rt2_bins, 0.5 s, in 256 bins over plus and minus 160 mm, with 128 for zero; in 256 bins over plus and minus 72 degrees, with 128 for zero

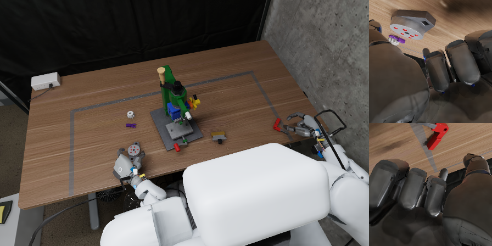R 346 -492 91, 53 47 -71, -66 75 0, 33, tips -64 -141 233, -60 -184 233, -30 -144 134, -9 -147 131, 10 -154 122. L 416 225 33, 60 -26 -75, 40 92 0, 78, tips -72 124 225, -72 217 226, -30 153 127, -9 155 124, 10 161 115. Camera -82 119 993, 52 -14 -84, -27 -96 0

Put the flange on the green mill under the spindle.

0 128 128 128 128 128 128 161 128 128 128 128 128 128 128 128 128 128 128 128 128 128 128 135 126 119 128 128 128 39 128 128 128 128 128 128 128 128 128 128 128 128 128 128 128
